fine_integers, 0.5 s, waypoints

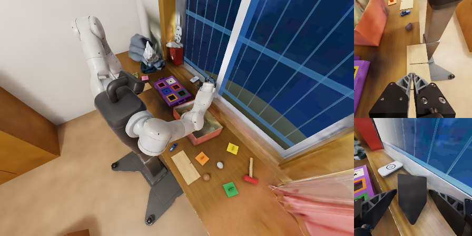R 696 20 121, 64 50 -58, 62 -78 0, 82. L 158 271 113, 2 -48 -88, -97 21 -14, 0. Camera -110 -435 913, 41 40 -82, 70 -71 0
69576,2027,12113,-24132,-8401,-12395,8154,15780,27080,11327,17146,-22062,5873,0

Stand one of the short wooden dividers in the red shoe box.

66695,-662,17958,-23985,-8542,-12608,8226,15763,27073,11318,17144,-22067,5862,0
